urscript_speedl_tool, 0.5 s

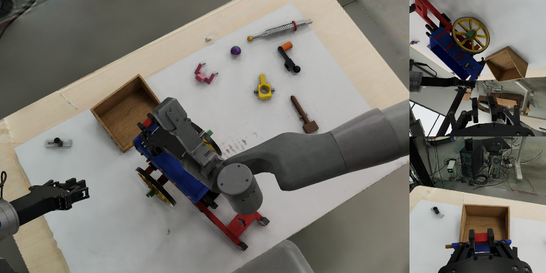R -111 867 310, -67 42 61, 67 0 74, 20. L -229 796 169, 52 69 50, -85 46 25, 17. Camera 1038, 0 95 31, 100 0 0

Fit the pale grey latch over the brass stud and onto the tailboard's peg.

speedl(in_tool([-0.007, 0.000, -0.014, 0.01, 0.19, 0.01]), a=5) # right
rq_move(231) # right
speedl(in_tool([0.000, 0.000, 0.000, 0.00, 0.00, 0.00]), a=5) # left
rq_move(194) # left
